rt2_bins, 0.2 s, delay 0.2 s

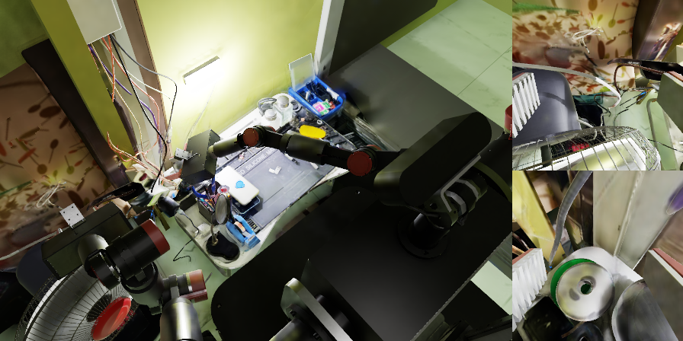R 617 113 84, 55 60 -58, 73 -69 -3, 58. L 458 380 346, 74 3 -67, 2 -100 -3, 70. Camera -14 318 1073, 40 -34 -85, -64 -77 0

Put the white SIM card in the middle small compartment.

0 121 94 134 128 128 128 44 128 128 128 128 128 128 0
